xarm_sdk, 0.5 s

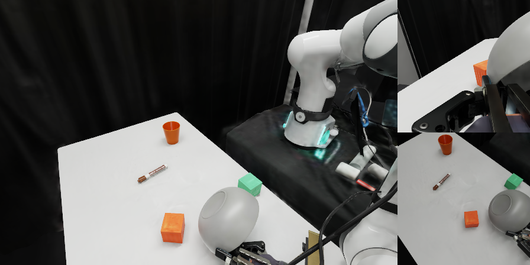R 552 192 79, 50 -86 -1, -85 -49 -20, 5. Camera 705 357 554, -43 -71 -56, -85 53 -2
arm.set_servo_cartesian([551.9, 191.5, 79.1, -93.7, -78.4, -146.3])
arm.set_gripper_position(52)

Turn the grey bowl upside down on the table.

arm.set_servo_cartesian([554.4, 189.9, 71.5, -94.0, -78.1, -146.0])
arm.set_gripper_position(203)
